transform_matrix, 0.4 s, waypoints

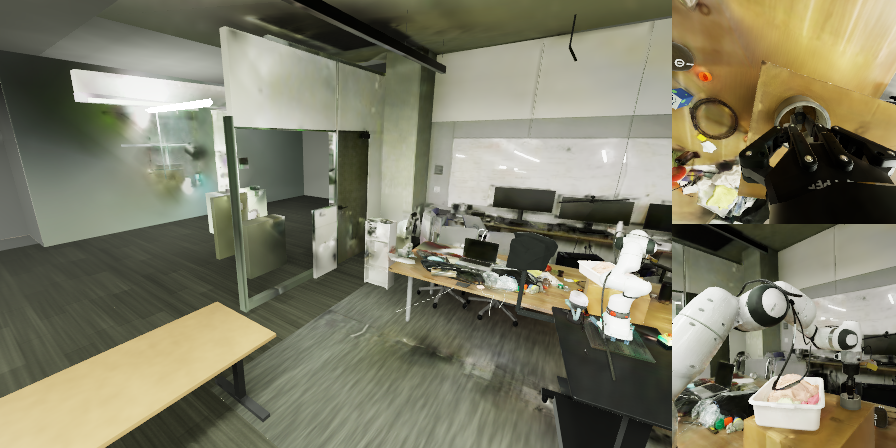R 682 -213 293, -3 1 -100, -99 -14 2, 23. Camera -2624 679 1383, 83 50 -26, 52 -86 0
matrix: 0.141 -0.990 -0.026 0.682 -0.990 -0.142 0.008 -0.213 -0.011 0.024 -1.000 0.293; gripper: 0.023

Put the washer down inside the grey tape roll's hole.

matrix: 0.141 -0.990 -0.001 0.685 -0.990 -0.141 0.001 -0.213 -0.001 0.000 -1.000 0.283; gripper: 0.000
